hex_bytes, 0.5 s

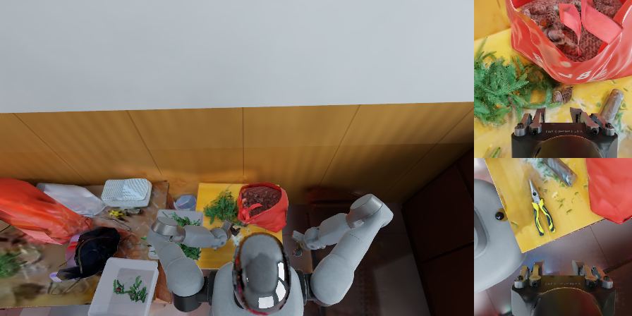R 296 1540 390, -15 98 8, 42 0 91, 48. L -42 1606 556, 34 81 49, 83 -1 -56, 42. Camera 1658, -2 83 56, 100 3 0

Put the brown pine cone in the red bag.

8008008008008008008748058D08B97EC87C834ACD
